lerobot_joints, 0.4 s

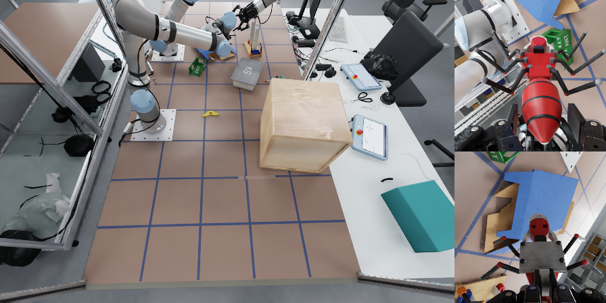R joints 112 -76 102 -133 -42 -186, 435 164 280, -11 77 -63, -54 48 69, 11. L joints -93 -131 -43 -151 82 -63, 493 172 315, -82 -9 -57, 53 -48 -70, 57. Camera 421 -1124 993, 3 49 -87, 100 -3 2
{"right_j1.pos": 112.5, "right_j2.pos": -75.8, "right_j3.pos": 101.7, "right_j4.pos": -132.9, "right_j5.pos": -41.8, "right_j6.pos": -185.5, "right_grip.pos": 13, "left_j1.pos": -93.3, "left_j2.pos": -130.9, "left_j3.pos": -43.0, "left_j4.pos": -151.2, "left_j5.pos": 81.9, "left_j6.pos": -63.1, "left_grip.pos": 64}

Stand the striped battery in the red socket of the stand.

{"right_j1.pos": 112.5, "right_j2.pos": -75.8, "right_j3.pos": 101.7, "right_j4.pos": -132.9, "right_j5.pos": -41.8, "right_j6.pos": -185.5, "right_grip.pos": 0, "left_j1.pos": -93.2, "left_j2.pos": -130.0, "left_j3.pos": -45.4, "left_j4.pos": -149.9, "left_j5.pos": 82.1, "left_j6.pos": -63.0, "left_grip.pos": 63}
